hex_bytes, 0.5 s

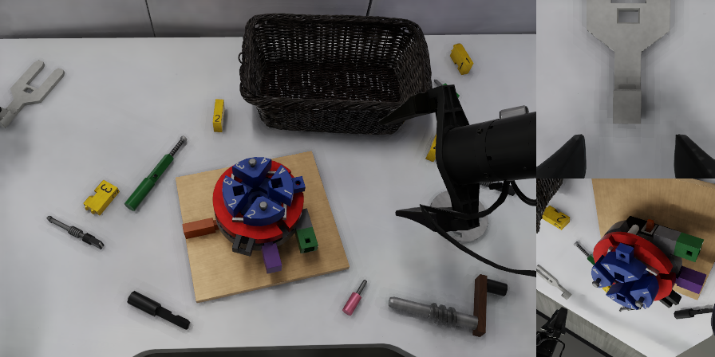R 152 486 293, -54 77 33, 18 49 -85, 99. L -440 630 489, 11 97 24, 91 -1 -41, 46. Camera 698, 1 87 50, 100 -1 0

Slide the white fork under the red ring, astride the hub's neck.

8087F97FB8008008000008007F296A7EF7FE7F19F7
